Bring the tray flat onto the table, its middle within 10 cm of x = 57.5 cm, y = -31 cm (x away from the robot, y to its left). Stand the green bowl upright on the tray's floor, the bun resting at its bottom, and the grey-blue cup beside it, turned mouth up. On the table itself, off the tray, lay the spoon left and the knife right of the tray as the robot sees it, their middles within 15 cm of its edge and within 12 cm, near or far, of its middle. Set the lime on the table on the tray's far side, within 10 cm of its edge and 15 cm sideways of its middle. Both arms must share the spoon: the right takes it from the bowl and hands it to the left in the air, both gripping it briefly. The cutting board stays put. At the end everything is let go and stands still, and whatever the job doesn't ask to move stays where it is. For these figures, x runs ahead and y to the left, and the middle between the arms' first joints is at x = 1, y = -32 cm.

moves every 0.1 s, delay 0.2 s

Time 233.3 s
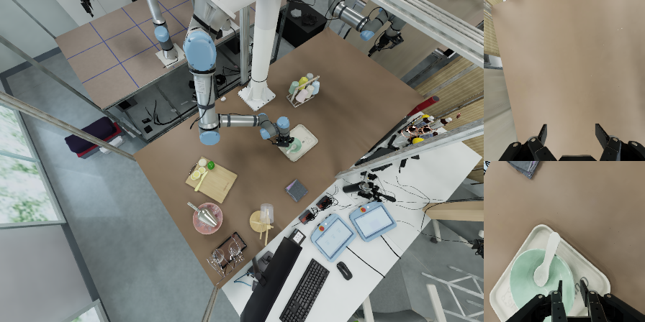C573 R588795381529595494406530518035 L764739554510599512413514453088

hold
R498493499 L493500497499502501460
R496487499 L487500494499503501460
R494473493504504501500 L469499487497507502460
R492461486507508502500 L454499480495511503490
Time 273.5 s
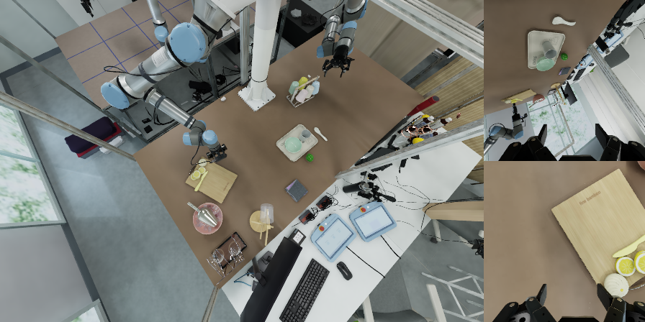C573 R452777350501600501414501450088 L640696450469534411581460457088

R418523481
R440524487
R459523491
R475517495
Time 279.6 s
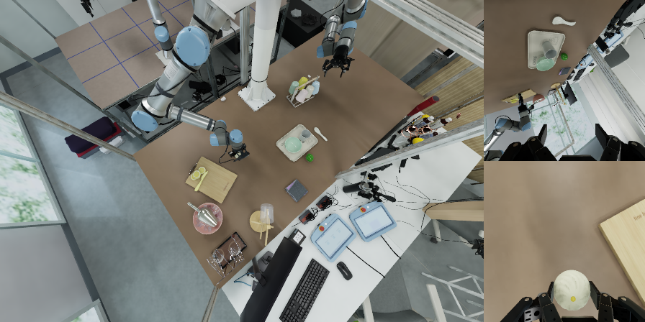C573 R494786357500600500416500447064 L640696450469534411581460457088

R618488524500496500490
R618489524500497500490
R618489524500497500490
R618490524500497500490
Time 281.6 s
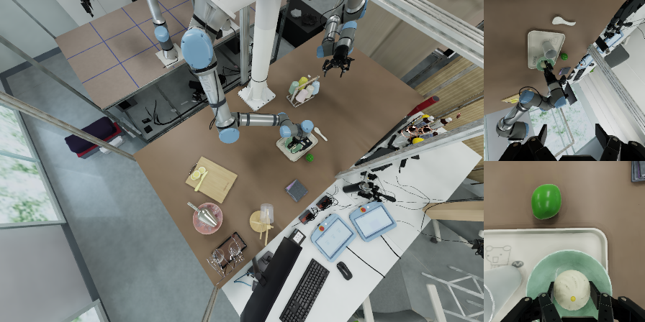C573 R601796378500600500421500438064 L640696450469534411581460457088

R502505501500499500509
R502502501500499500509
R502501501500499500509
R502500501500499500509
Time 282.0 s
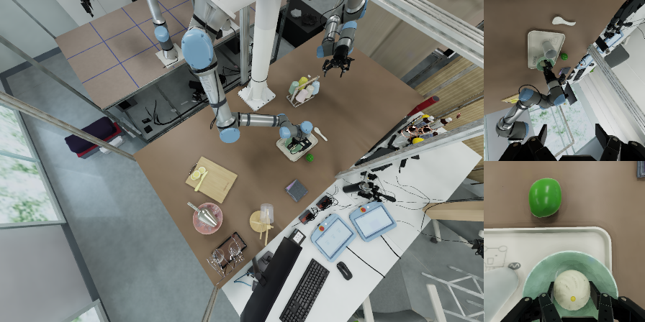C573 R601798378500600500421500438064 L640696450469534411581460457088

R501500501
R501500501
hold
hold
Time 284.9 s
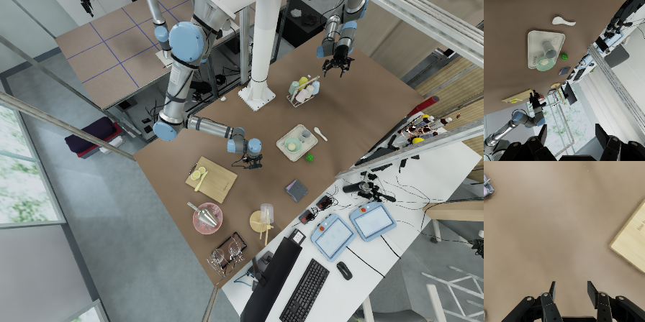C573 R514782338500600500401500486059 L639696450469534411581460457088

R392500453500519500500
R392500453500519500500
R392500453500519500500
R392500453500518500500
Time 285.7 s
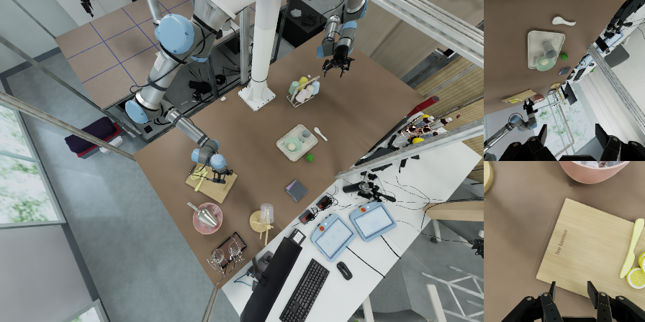C573 R463782315500600500401500516059 L639696450469534411581460457088

R394505456500518500500
R397508457500518500500
R411515463500515499500
R423520469500513499500
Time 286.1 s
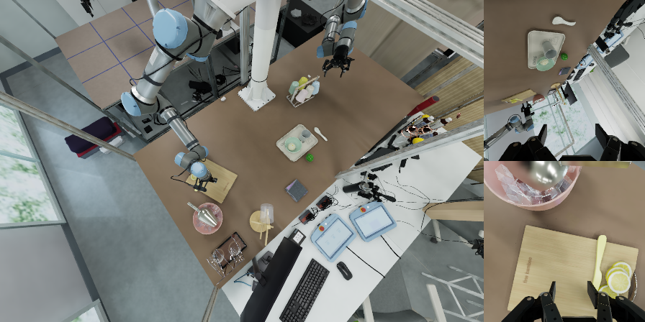C573 R438782303500600500405500531059 L639696450469534411581460457088

R445521478500509499500
R463521485500506500500
R478515491500504500500
R488510495
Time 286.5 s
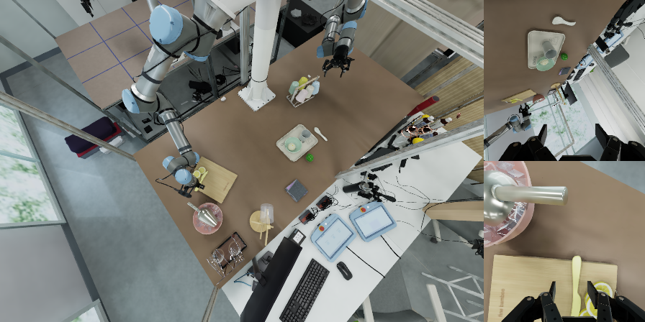C573 R419786295500600500409500541059 L639696450469534411581460457088

R494505497
R497502499
R498501499
hold
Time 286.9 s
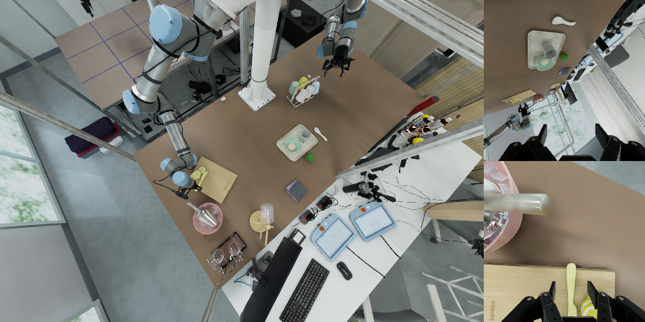C573 R415789294500600500410500543059 L639696450469534411581460457088

hold
hold
hold
R500502501
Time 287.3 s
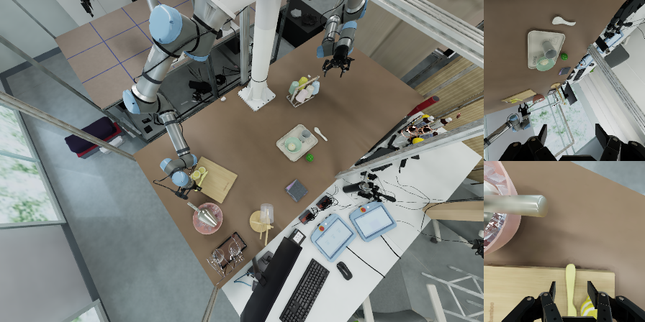C573 R414790293500600500410500544060 L639696450469534411581460457088

R500505501
R500512501
R499518502
R499523502
R499527502500499500500
R499526502
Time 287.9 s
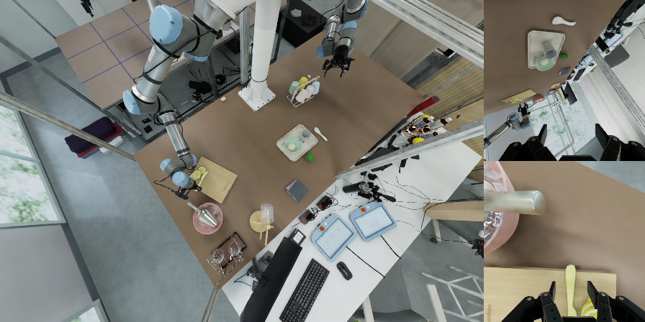C573 R414792293500600500410500544060 L639696450469534411581460457088

R500524501
R500519501
R500514501
R500509501
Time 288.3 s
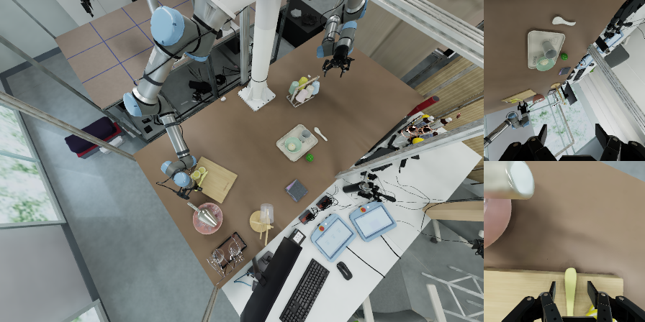C573 R414798294500600500410500543060 L639696450469534411581460457088

R500506501
R500503500
hold
hold
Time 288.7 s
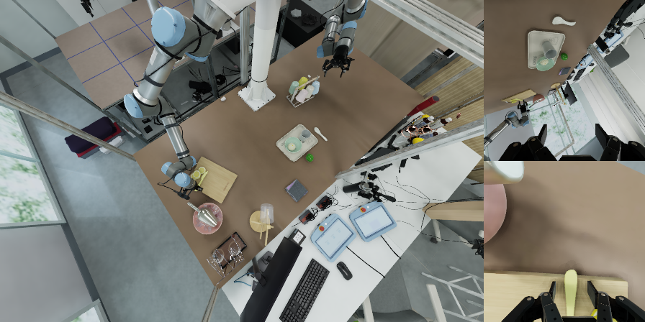C573 R414800294500600500410501543060 L639696450469534411581460457088

hold
R501501501500500500460
R501500501500500500460
R501500501500500500460
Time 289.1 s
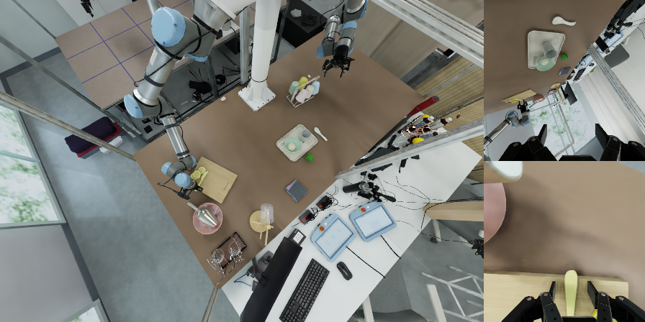C573 R414801294500600500410500543060 L639696450469534411581460457088

hold
R500500500500500500460
R500500500500500500462
R500500500500500500477
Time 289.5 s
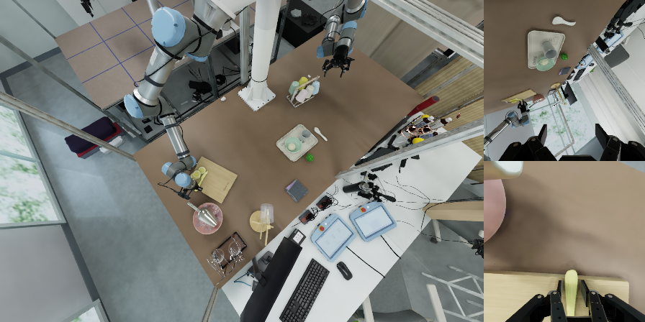C573 R414801294500600500410500543030 L639696450469534411581460457088

R500500500500500500478
R500500500500500500478
R500500500500500500478
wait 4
R499494500
R499488500
R499482500
R499482500
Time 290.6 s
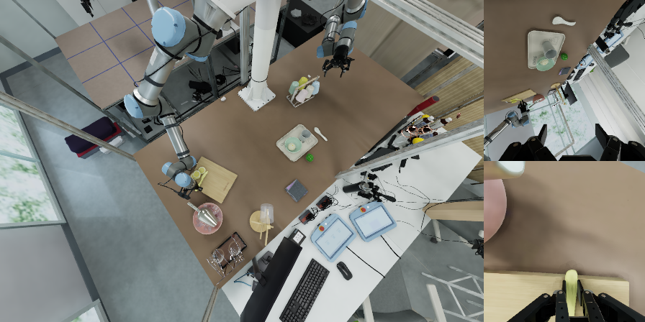C573 R414801294500600500410500543022 L639696450469534411581460457088

R500486500
R500491500
R500495500
R500498500
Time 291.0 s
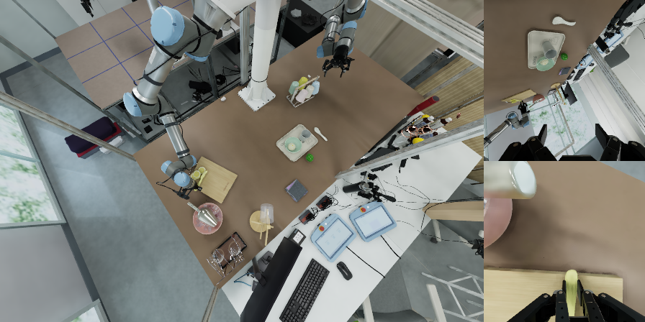C573 R414797294500600500410500543022 L639696450469534411581460457088

hold
hold
hold
hold
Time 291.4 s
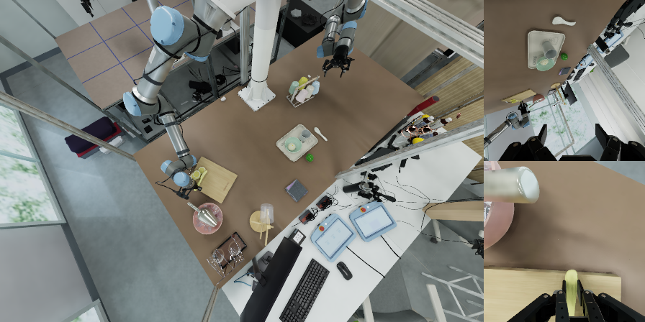C573 R414796294500600500410500543022 L639696450469534411581460457088

R505497502500499500490
R511494503500498500490
R528488509500496500490
R544483513500495500490
R566481520500491500490
R583480525500488500490
R596482529500484500490
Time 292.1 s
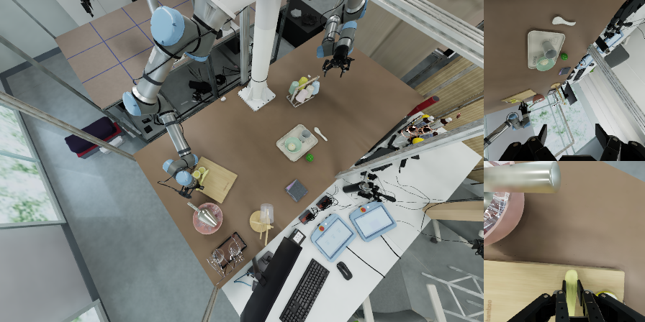C573 R420793296500600500409501541022 L639696450469534411581460457088

R604485532500481500490
R609488533500478500490
R611491534500476500490
R613494535500476500490
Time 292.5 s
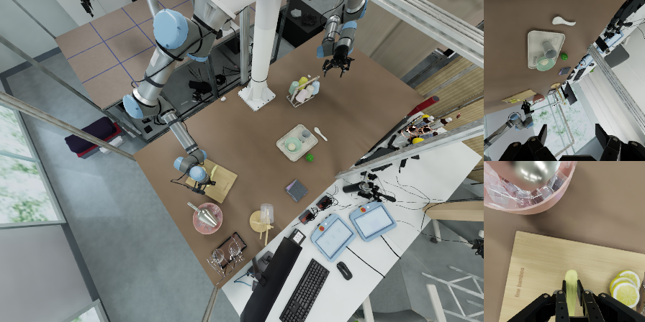C573 R441789302500600500404500529022 L639696450469534411581460457088

R613496535500476500490
R614497535500477500490
R614498535500478500490
R613498535500479500490
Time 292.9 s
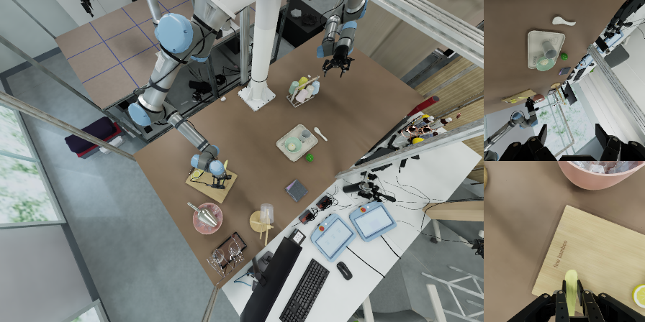C573 R468787310500600500401500510022 L639696450469534411581460457088

R613498535500479500490
R613499535500479500490
R613499535500479500490
R614499536500479500490
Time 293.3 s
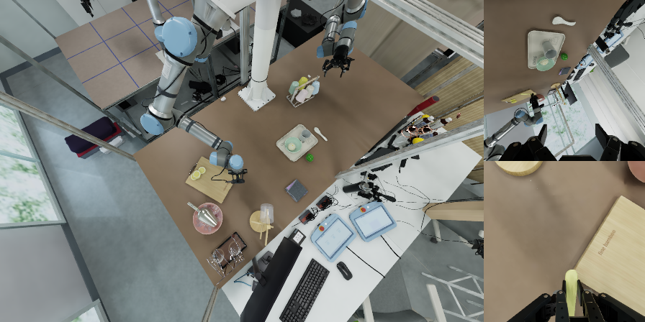C573 R495787318500600500400500492022 L639696450469534411581460457088

R613500535500479500490
R613501535500478500490
R613501535500478500490
R613503535500476500490
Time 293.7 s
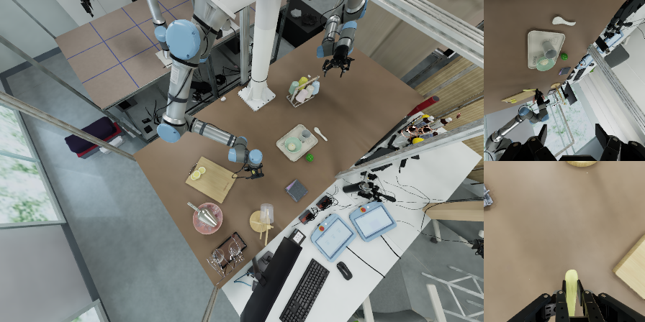C573 R522787326500600500403500475022 L639695450469534411581460457088

R613504535500475500490
R611508535500475500490
R610512535500476500490
R598521531500480500490
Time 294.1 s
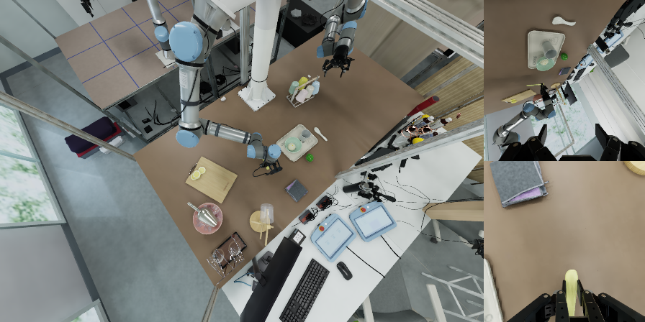C573 R549787334500600500410501456022 L639695450469534411581460457088

R587529528500484500490
R566535522500489500490
R548540516500493500490
R530536511500496500490
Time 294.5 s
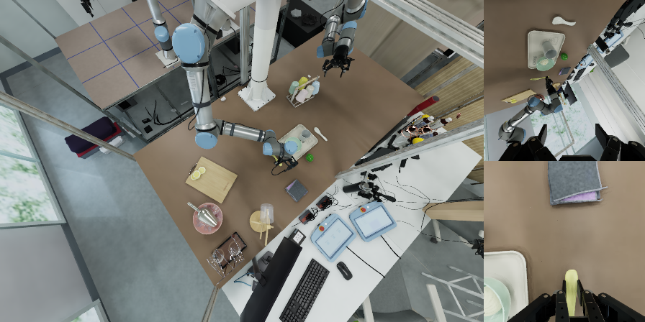C573 R573792341500600501419501442022 L639695450469534411581460457088

R518532507
R510523504
R505517503
R503511502500499500523
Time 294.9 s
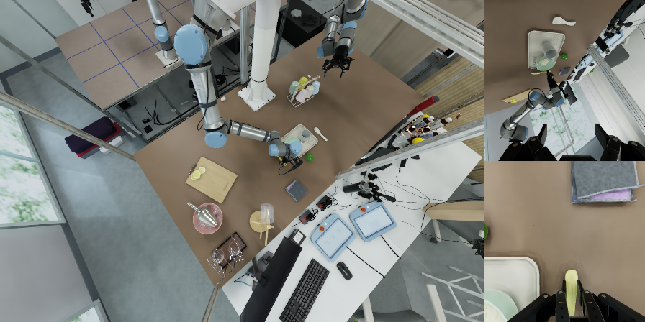C573 R582800344500600501421501438022 L639695450469534411581460457088

R502507502500499500523
R502504502500499500523
R502502501500500500523
R502501501499500500522
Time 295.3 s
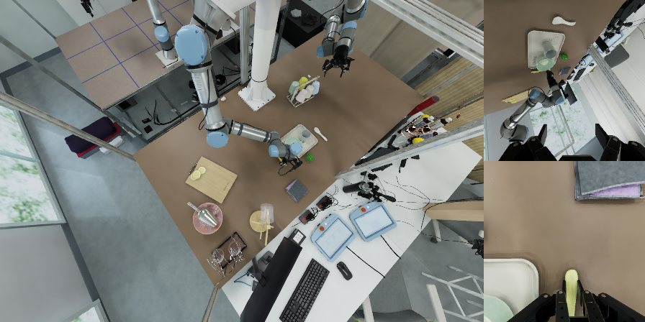C573 R583803344500600501422500438023 L639695450469534411581460457088

R501500501499500500507
hold
hold
hold
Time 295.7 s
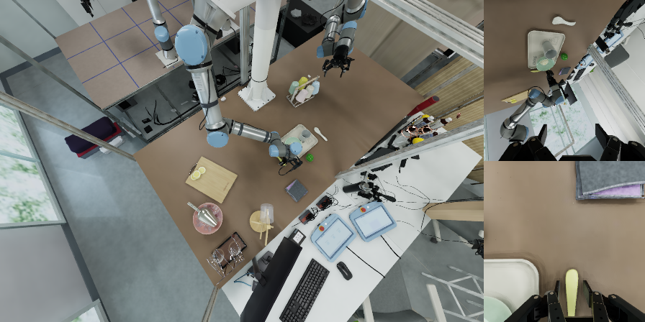C573 R583804345500600500422500438045 L639695450469534411581460457088

hold
R499492500
R499485500
R495465502
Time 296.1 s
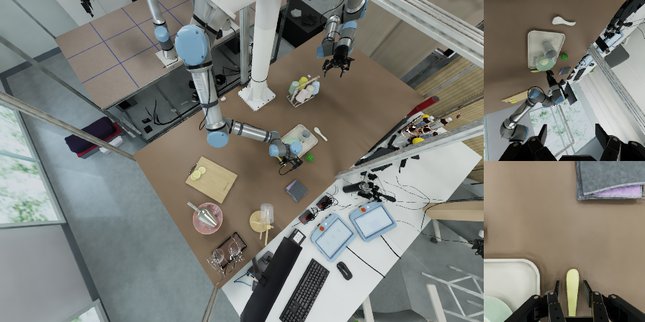C573 R583804345500600500422500438045 L639695450469534411581460457088

R491447504
R483426509501500500540
R475411515501500500540
R469409520501500500540
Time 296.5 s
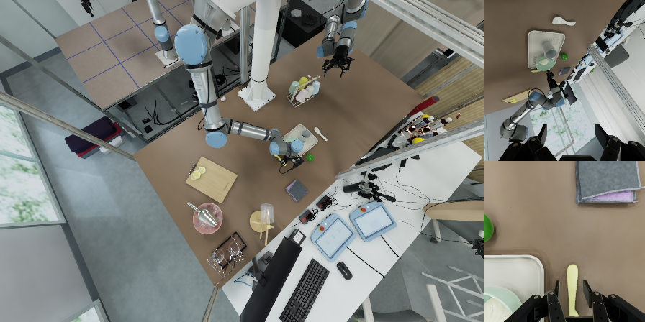C573 R583797346500600500422500437045 L639695450469534411581460457088

R465411523500500500540
R468428521500500500535
R473443517500500500521
R481463511500500500507
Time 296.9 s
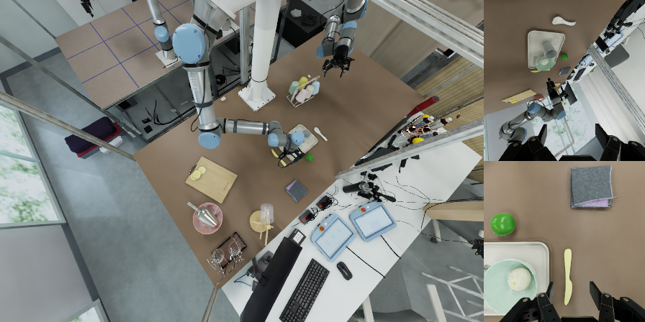C573 R577775351500600500422500437074 L639695450469534411581460457088

R488478506
R493488502
R496494500
R498497499
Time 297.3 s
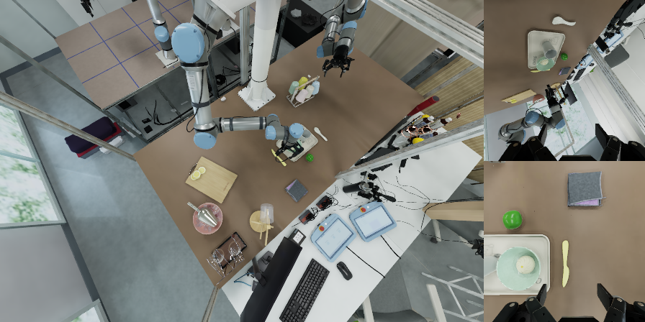C573 R572765354500600500422500437088 L639695450469534411581460457088

R499499499
hold
hold
hold
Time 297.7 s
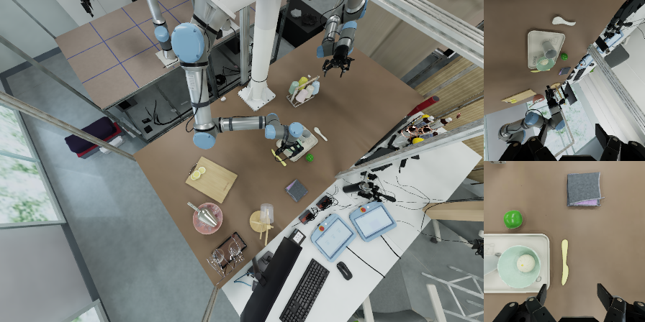C573 R571763354500600500422500437088 L639695450469534411581460457088

hold
hold
hold
hold
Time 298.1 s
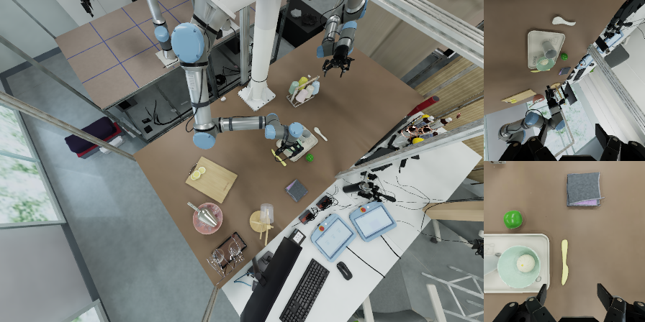C573 R571763354500600500422500437088 L639695450469534411581460457088

hold
hold
hold
hold
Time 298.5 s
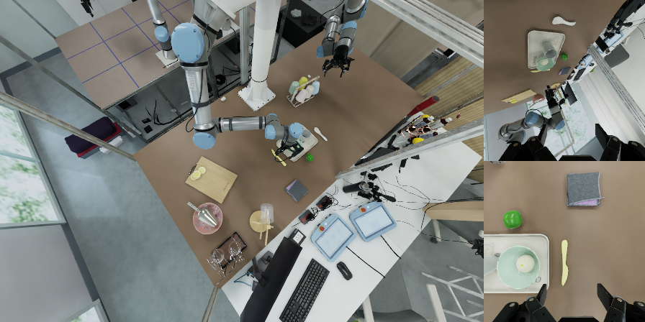C573 R571764354500600500422500437088 L639695450469534411581460457088

hold
hold
hold
hold
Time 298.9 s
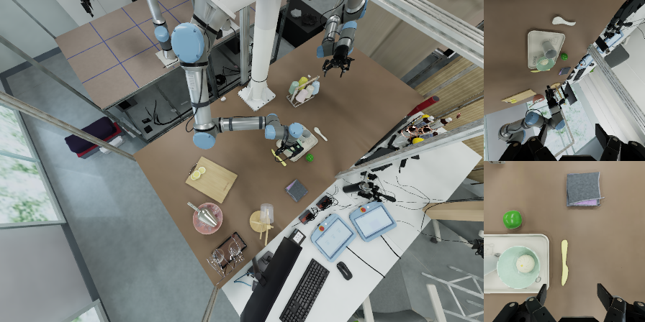C573 R571764354500600500422500437088 L639695450469534411581460457088

done
